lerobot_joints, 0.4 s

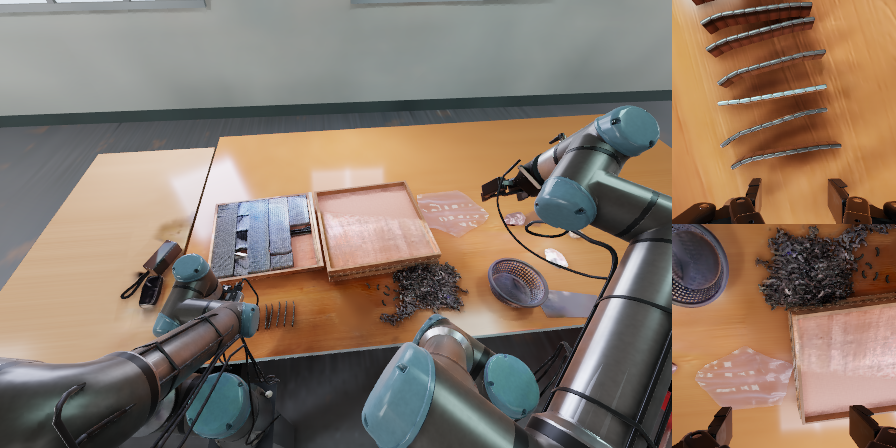R joints 46 -126 111 -94 -70 -41, 375 -365 412, 46 4 -89, 0 100 5, 87. L joints 81 -101 154 -142 -90 -86, 274 403 15, 0 0 -100, -98 22 0, 55. Camera -118 69 925, 64 -3 -76, -6 -100 -1
{"right_j1.pos": 45.6, "right_j2.pos": -125.8, "right_j3.pos": 111.3, "right_j4.pos": -94.0, "right_j5.pos": -69.7, "right_j6.pos": -40.8, "right_grip.pos": 100, "left_j1.pos": 81.2, "left_j2.pos": -101.4, "left_j3.pos": 153.6, "left_j4.pos": -142.5, "left_j5.pos": -90.0, "left_j6.pos": -86.0, "left_grip.pos": 62}

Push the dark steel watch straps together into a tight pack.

{"right_j1.pos": 45.6, "right_j2.pos": -125.8, "right_j3.pos": 111.3, "right_j4.pos": -94.0, "right_j5.pos": -69.7, "right_j6.pos": -40.8, "right_grip.pos": 100, "left_j1.pos": 78.2, "left_j2.pos": -101.1, "left_j3.pos": 154.5, "left_j4.pos": -143.7, "left_j5.pos": -89.9, "left_j6.pos": -88.9, "left_grip.pos": 62}
